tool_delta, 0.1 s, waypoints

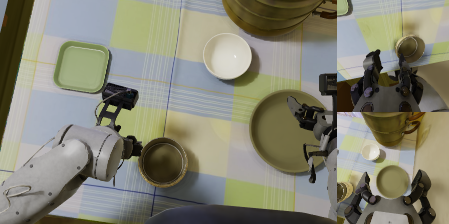R 310 825 237, -4 58 81, 100 1 4, 121. L -93 918 158, 16 96 24, 96 -9 -28, 46. Camera 1048, 0 97 24, 100 0 0

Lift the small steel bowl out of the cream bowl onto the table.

L486523513502490501488
